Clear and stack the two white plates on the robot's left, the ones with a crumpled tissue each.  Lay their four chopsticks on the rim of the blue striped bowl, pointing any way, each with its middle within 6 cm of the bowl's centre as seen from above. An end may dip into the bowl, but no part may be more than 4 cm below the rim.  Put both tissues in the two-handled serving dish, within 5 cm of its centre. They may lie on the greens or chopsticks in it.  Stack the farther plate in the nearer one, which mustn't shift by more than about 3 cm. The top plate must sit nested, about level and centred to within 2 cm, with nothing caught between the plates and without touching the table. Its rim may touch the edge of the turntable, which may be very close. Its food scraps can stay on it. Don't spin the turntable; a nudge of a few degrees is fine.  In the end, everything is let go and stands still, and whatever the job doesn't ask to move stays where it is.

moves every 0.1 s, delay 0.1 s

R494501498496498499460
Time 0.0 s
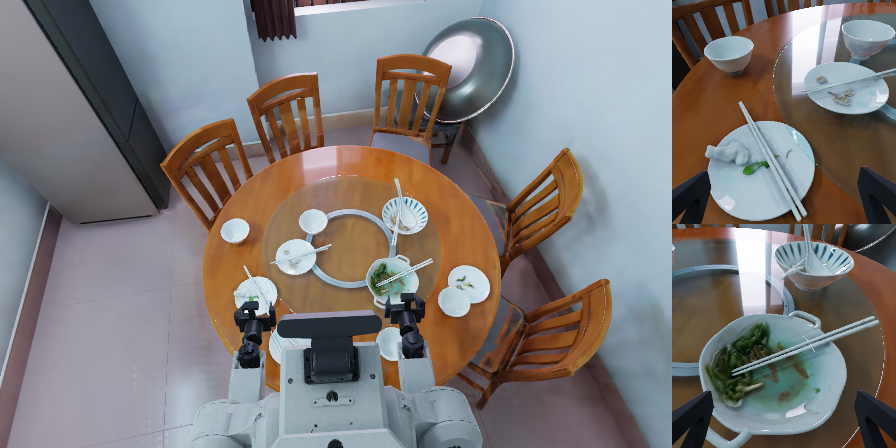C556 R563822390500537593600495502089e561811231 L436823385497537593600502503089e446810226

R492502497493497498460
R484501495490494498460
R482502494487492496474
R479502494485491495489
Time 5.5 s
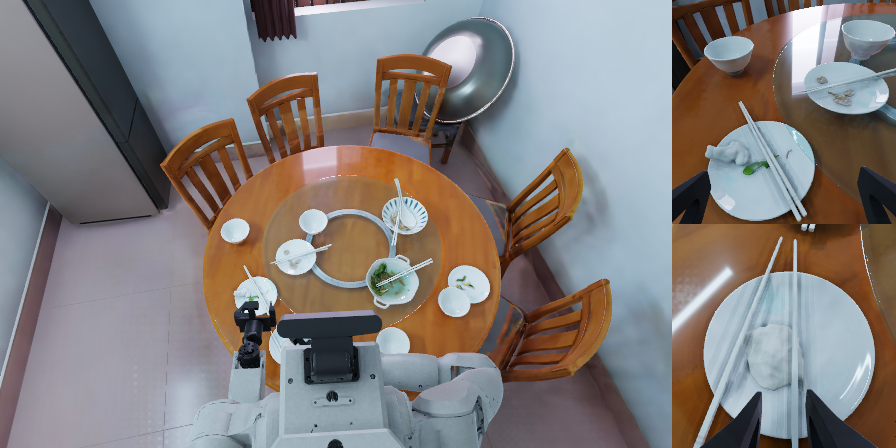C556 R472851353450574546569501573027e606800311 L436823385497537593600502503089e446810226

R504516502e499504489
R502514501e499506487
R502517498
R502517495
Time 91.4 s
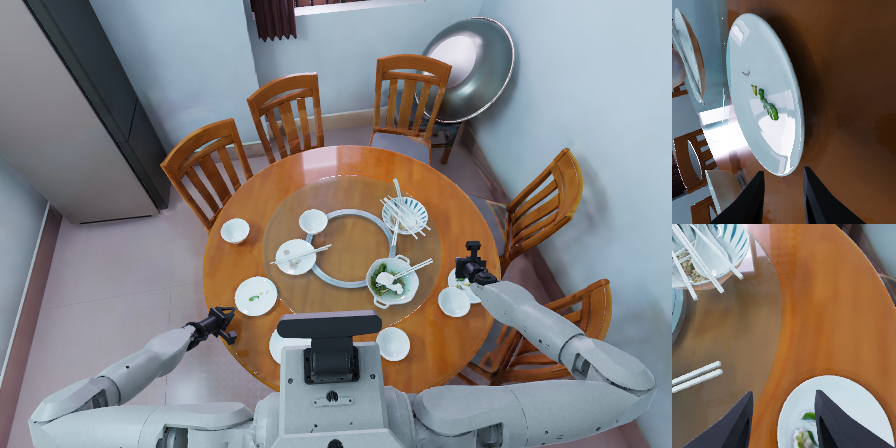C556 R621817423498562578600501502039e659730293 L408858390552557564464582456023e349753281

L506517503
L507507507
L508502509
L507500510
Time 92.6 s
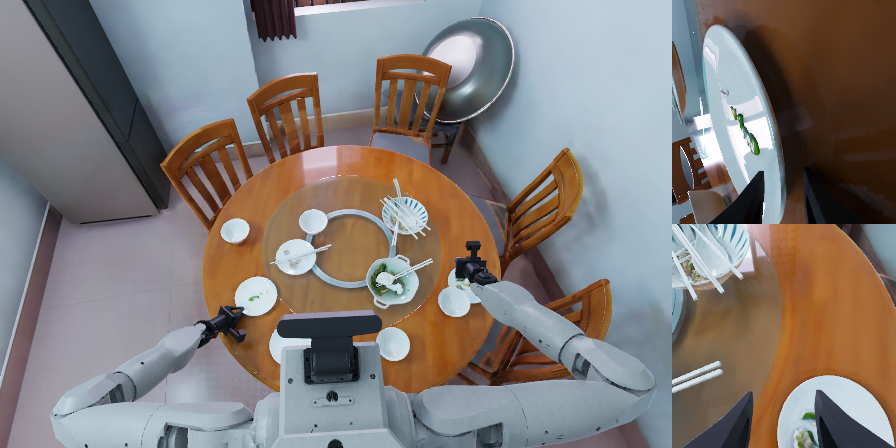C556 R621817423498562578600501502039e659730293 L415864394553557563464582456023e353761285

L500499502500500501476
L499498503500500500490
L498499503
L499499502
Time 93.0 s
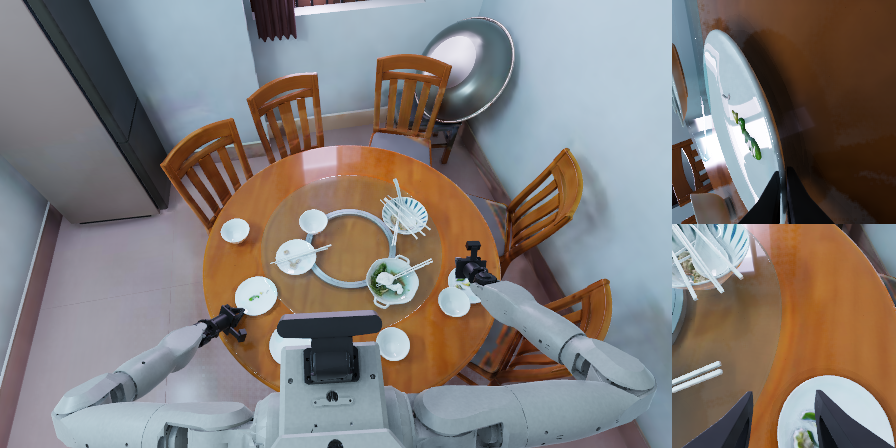C556 R621817423498562578600501502039e659730293 L415864395553557563464582457004e353761285

L498499502
L498499503
L498499503
L499499502
L498499502
L498499502
L498499502
L499499503
L498499503
L499499502
L499499502
L498500502
L498500502
L499499502
L493497498
L486496494
L483494491
L479495490
L483487488502499499497
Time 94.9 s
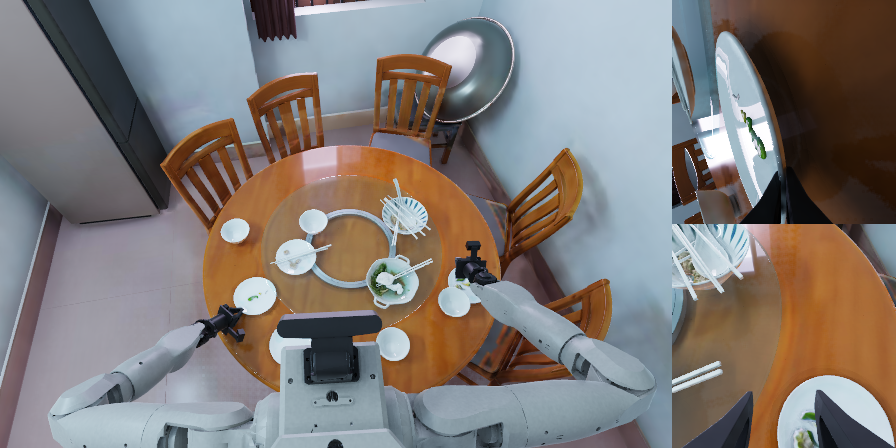C556 R621817423498562578600501502039e659730293 L412861393553556563464583457003e351758283

L492478486505499497497
L506468477508500494497
L515462471509502492497
L521474470505504494497
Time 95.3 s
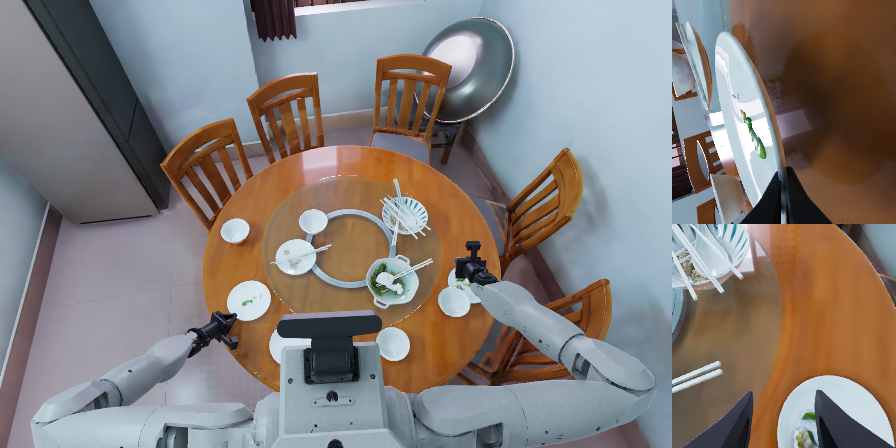C556 R621817423498562578600501502039e659730293 L413852383557547567470588463003e348751278

L522489473502504498497
L525494476502503500497
L518493486
L520494485501503498497
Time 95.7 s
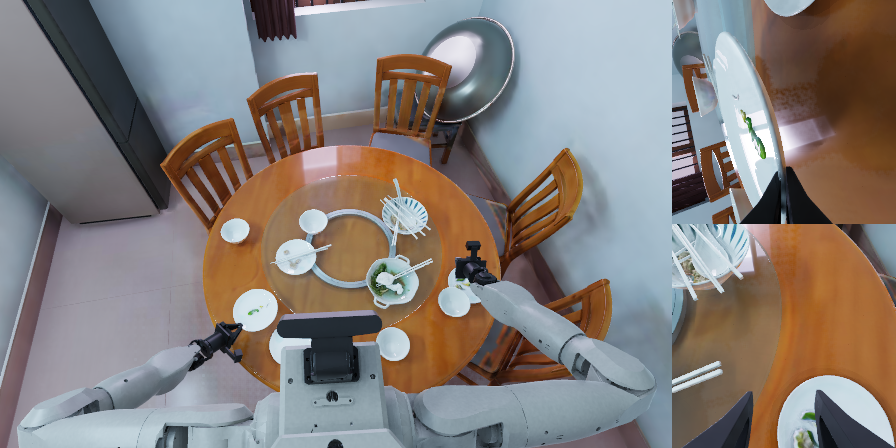C556 R621817423498562578600501502039e659730293 L422850373561546564469589465003e346747275

L523495483502504499497
L527496478502504500497
L522495484501503499497
L520496484501503499497
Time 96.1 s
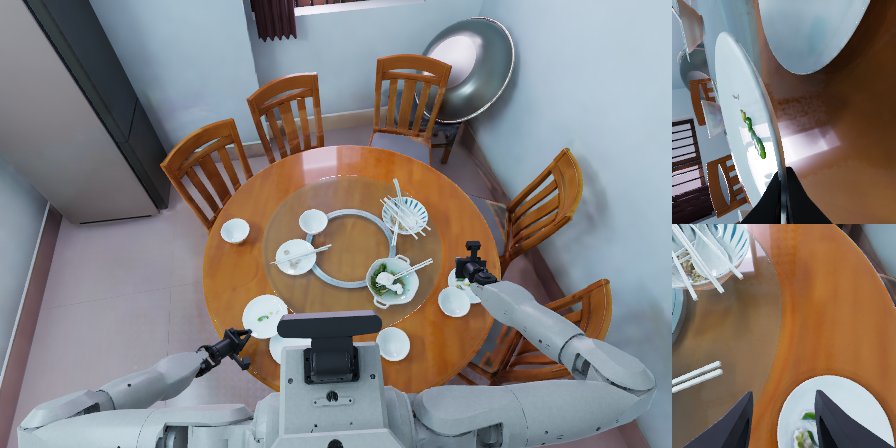C556 R621817423498562578600501502039e659730293 L430850366564546562468589468003e346747274

L523496482501503499497
L528496477501504499497
L522494485501503498497
L520496487501502499497
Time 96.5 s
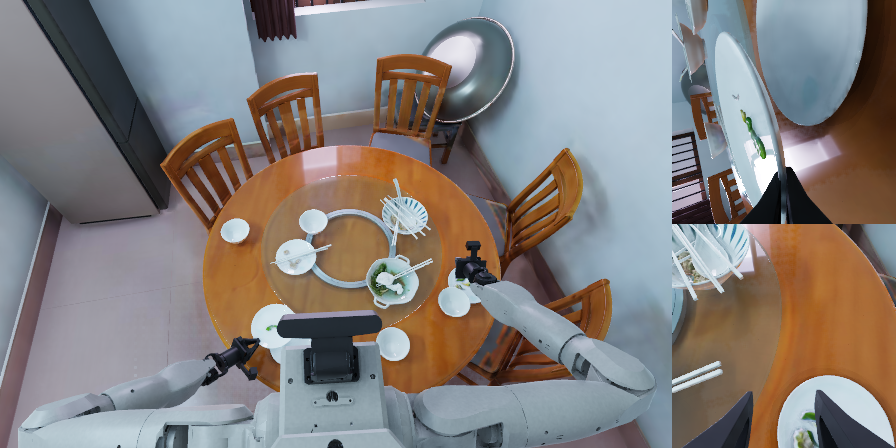C556 R621817423498562578600501502039e659730293 L438850358567546558466589469003e346748273

L520497486501502499497
L522496483501503498497e502508494
L521495487502503498497e502508494
L517498487
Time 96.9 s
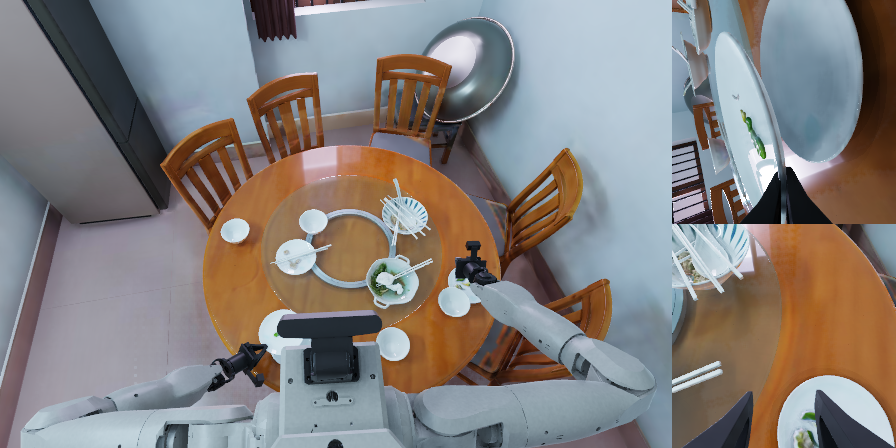C556 R621817423498562578600501502039e659730293 L444849354568545557465589471003e347750272

L511505488
L508504496501501499497
L505503501
L504502502
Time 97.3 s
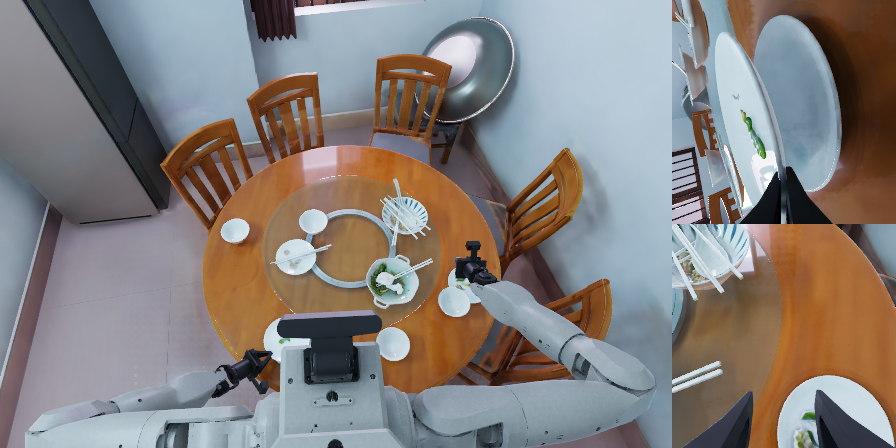C556 R621817423498562578600501502039e659730293 L447853350569547555464588470003e348752271

L505502501
L505503500
L505502500
L504499501
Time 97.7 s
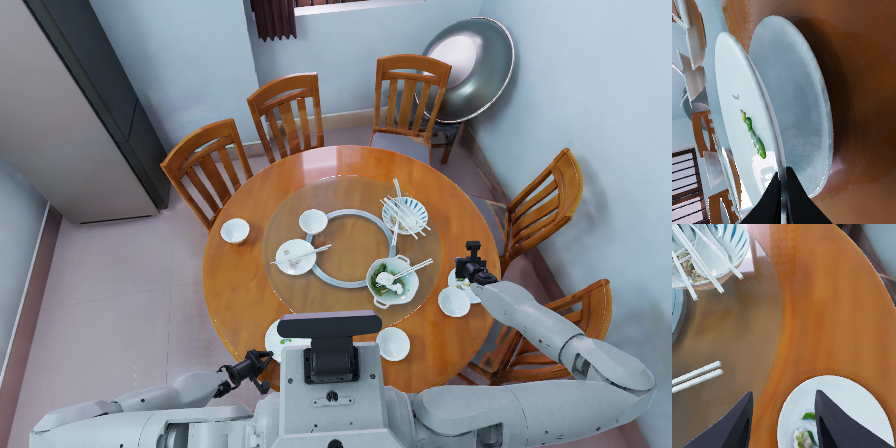C556 R621817423498562578600501502039e659730293 L448855350569547556464588471003e349754271

L503497502
L502496502
L502496502
L502496502
L502496502
L502497502
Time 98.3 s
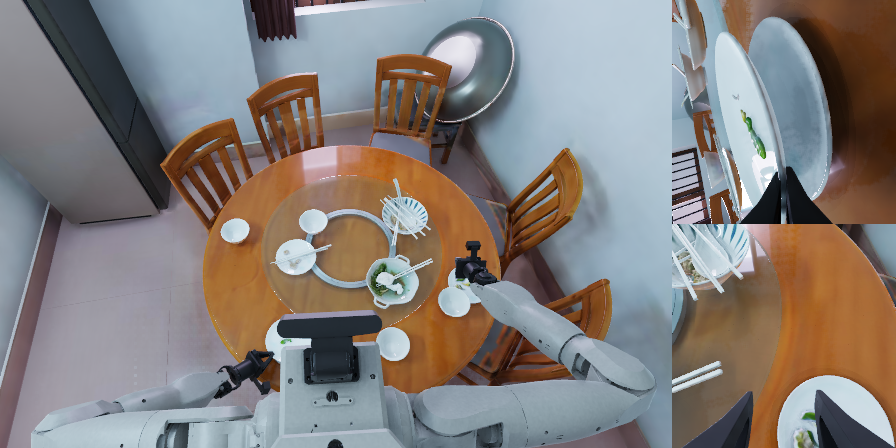C556 R621817423498562578600501502039e659730293 L448855350569546556464589471003e349755271

L502498502
L502498501
L501498501
L501498501
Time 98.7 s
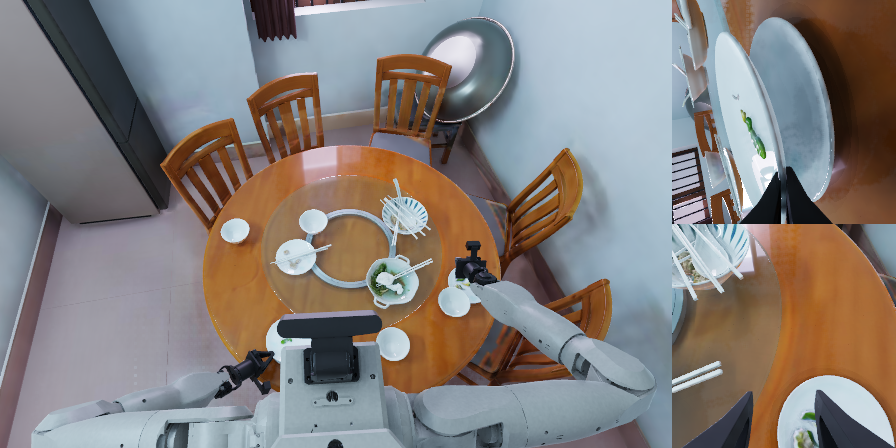C556 R621817423498562578600501502039e659730293 L449855350569545556465589472003e349755271

L501498501
L501498501
L501498501
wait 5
L503503498499501501497
L506506497498501503497
L506506497498500502497
L505505497498500501497
L502507498497500503497
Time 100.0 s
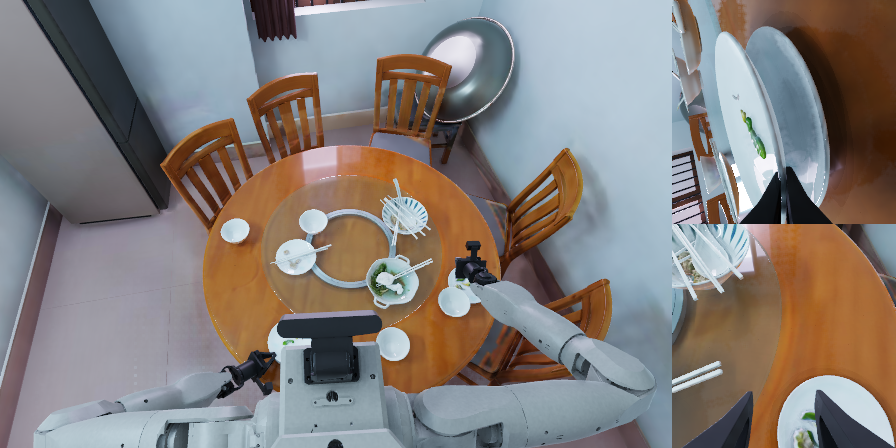C556 R621817423498562578600501502039e659730293 L451857349569548555462588470003e349756272

L500509498497500504497
L501506500498500503497
L501506501498500503497
L501507501498500503497
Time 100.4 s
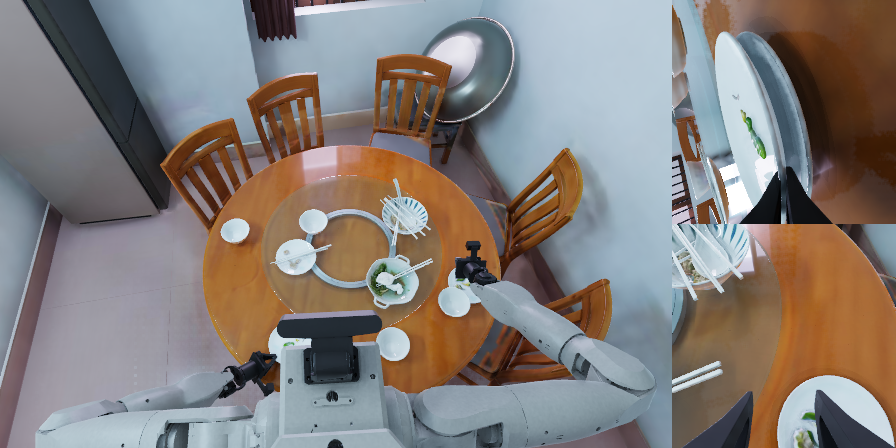C556 R621817423498562578600501502039e659730293 L450860348566554553458584466003e350757272

L501504500
hold
L499502500
L499502500
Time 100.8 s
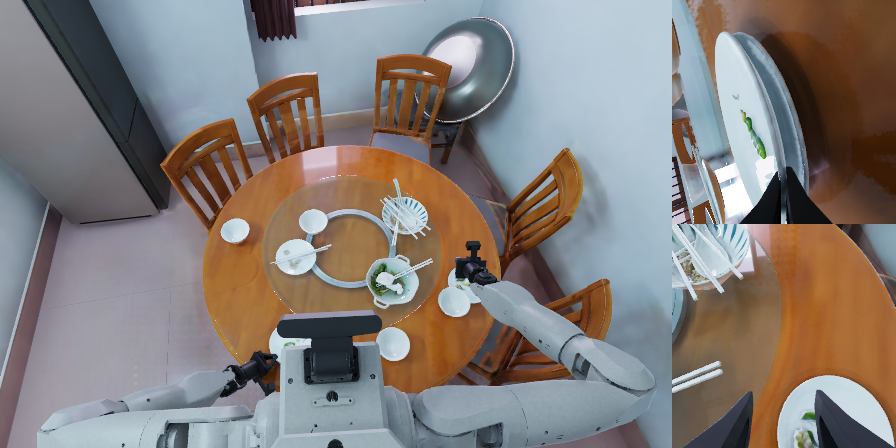C556 R621817423498562578600501502039e659730293 L451860349566555552457584466003e350757272

L499502500
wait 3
L499501499499500500514
L499501499499500500508
L498501499500500500505
L498500499
L494500495
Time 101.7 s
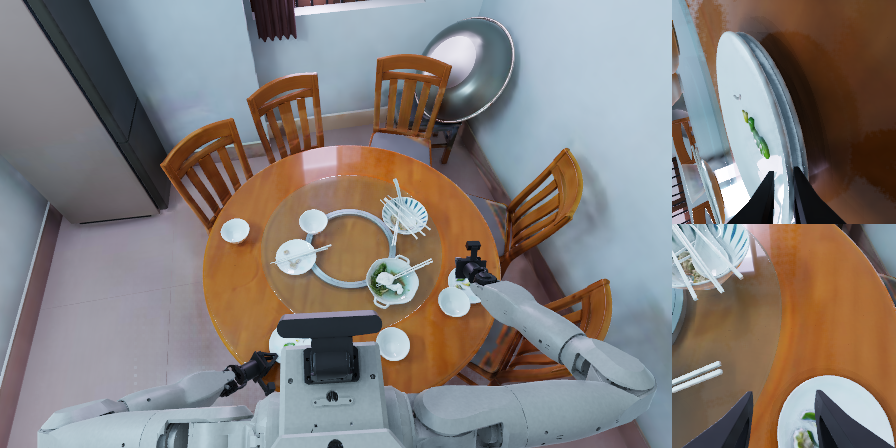C556 R621817423498562578600501502039e659730293 L451860349565555552457584466011e350757272

L490500492
L488501490
L486501489
L485497488
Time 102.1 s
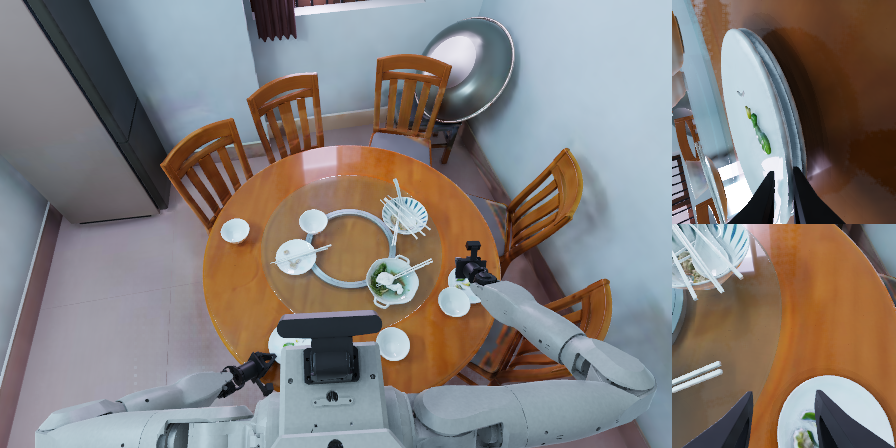C556 R621817423498562578600501502039e659730293 L448859348566553553458585467011e349755271

L486493487
L482480485
L478471483
L477469483
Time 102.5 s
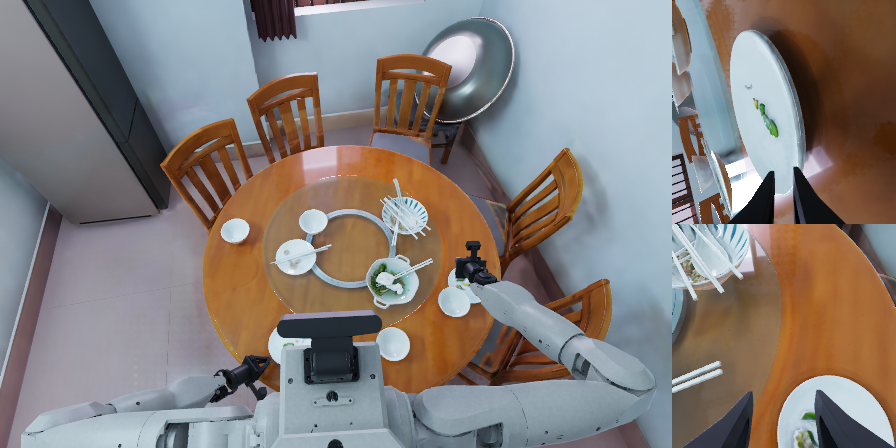C556 R621817423498562578600501502039e659730293 L444852343567552553459585468011e346746269

L478473485
L486486490
L494496495
L497501497
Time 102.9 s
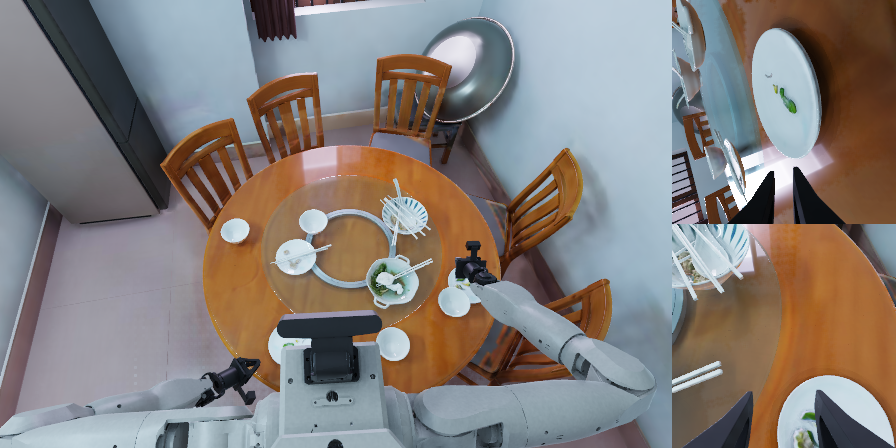C556 R621817423498562578600501502039e659730293 L438844340566553553458585468011e343735267

L499502497
L500502497
L500502497
L499502497
L499502497
L499502497
L499502497
L499502497
L500502497
hold
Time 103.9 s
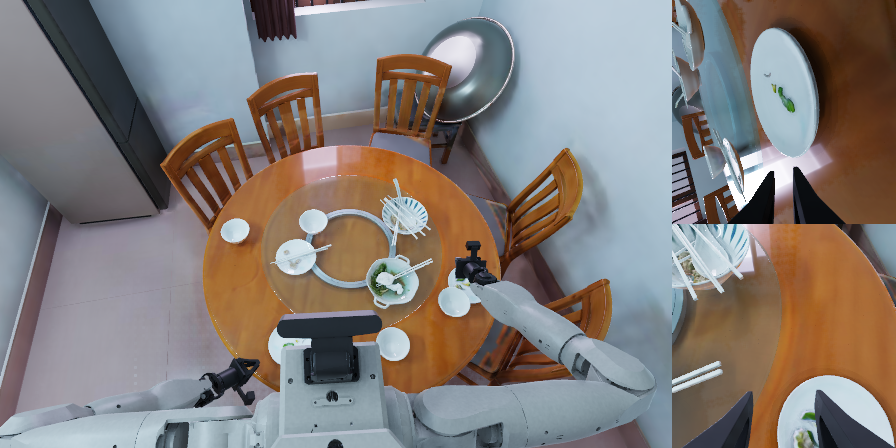C556 R621817423498562578600501502039e659730293 L438844339566554553458584467011e343734267

hold
hold
hold
L500500500500500500540
L500500500500500500540
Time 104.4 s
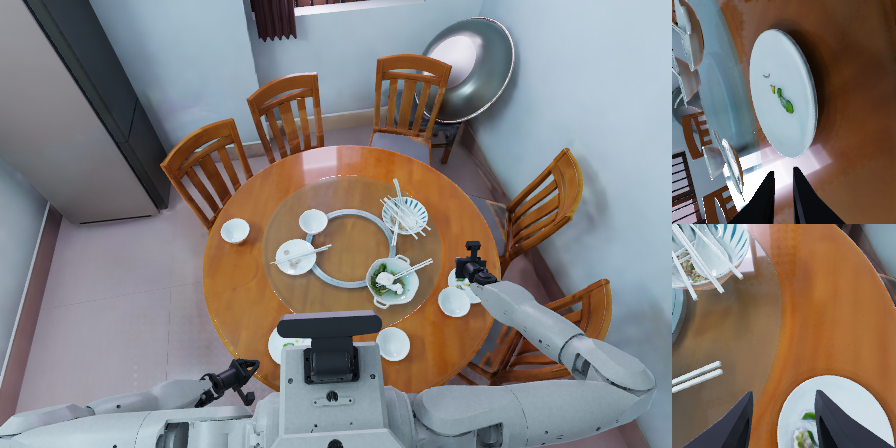C556 R621817423498562578600501502039e659730293 L438844339566554553458584467025e343734267

L500500500500500500540
L500500500500500500540
L500500500500500500533
L500500500500500500516
